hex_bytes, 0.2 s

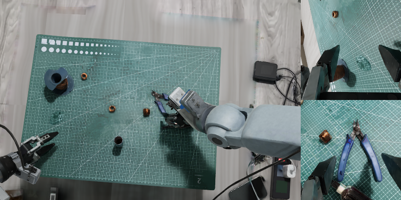R 64 1203 229, -38 87 33, 65 0 76, 68. L -283 1193 124, 64 58 50, -34 80 -49, 57. Camera 1257, 0 98 20, 100 0 0

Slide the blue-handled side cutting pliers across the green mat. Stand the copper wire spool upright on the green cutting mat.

80080080080080080053A7377C680782C8475FA6D5
